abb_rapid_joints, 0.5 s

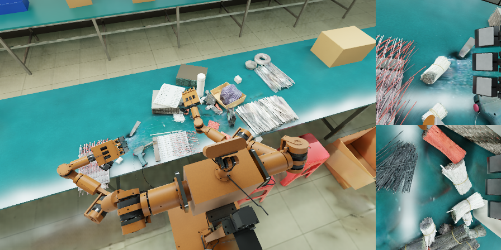R joints 153 -113 -115 -16 95 -35 -98, 724 -87 80, -14 -13 -98, -55 83 -3, 91, tips -130 -38 143, -196 -142 126, -172 -172 124, -147 -199 111. L joints -102 -54 -131 71 -107 -122 -64, 447 526 121, 42 34 -84, 82 -53 20, 69, tips -133 55 132, -163 133 129, -138 161 127, -111 185 115. Camera -209 223 1281, 53 -17 -83, -30 -95 1
T_ROB_R: MoveAbsJ [152.9,-113.3,-114.8,-16.5,95.0,-35.0,-97.6], vmax, fine, tool0;
T_ROB_R: g_MoveTo 90.9;
T_ROB_R: Set_thumb [-130.0,-38.2,142.7];
T_ROB_R: Set_index [-195.6,-142.0,125.7];
T_ROB_R: Set_middle [-171.9,-172.2,123.8];
T_ROB_R: Set_ring [-146.9,-198.5,110.6];
T_ROB_L: MoveAbsJ [-102.5,-54.0,-131.5,71.1,-106.8,-122.4,-64.4], vmax, fine, tool0;
T_ROB_L: g_MoveTo 69.3;
T_ROB_L: Set_thumb [-132.9,55.4,132.3];
T_ROB_L: Set_index [-162.7,133.4,129.5];
T_ROB_L: Set_middle [-138.0,160.8,126.6];
T_ROB_L: Set_ring [-111.4,184.7,115.4];

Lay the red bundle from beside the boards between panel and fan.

T_ROB_R: MoveAbsJ [153.6,-113.7,-121.7,-8.9,91.0,-37.2,-86.6], vmax, fine, tool0;
T_ROB_R: g_MoveTo 90.4;
T_ROB_R: Set_thumb [-129.7,-38.0,142.9];
T_ROB_R: Set_index [-195.0,-141.7,126.0];
T_ROB_R: Set_middle [-171.4,-171.8,124.1];
T_ROB_L: MoveAbsJ [-102.2,-54.3,-131.3,71.0,-106.6,-122.2,-64.0], vmax, fine, tool0;
T_ROB_L: g_MoveTo 69.1;
T_ROB_L: Set_thumb [-132.7,55.5,132.2];
T_ROB_L: Set_index [-163.0,133.7,129.7];
T_ROB_L: Set_middle [-137.8,160.6,126.7];
T_ROB_L: Set_ring [-111.7,185.0,115.3];
